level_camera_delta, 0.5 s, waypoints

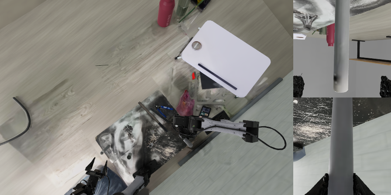R 246 928 -197, -3 73 -69, 100 0 -4, 25. L -295 923 -336, 22 45 87, -97 1 24, 78. Camera 1330, 0 100 7, 100 0 0

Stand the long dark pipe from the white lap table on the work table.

R508505496495500498475 L500500500
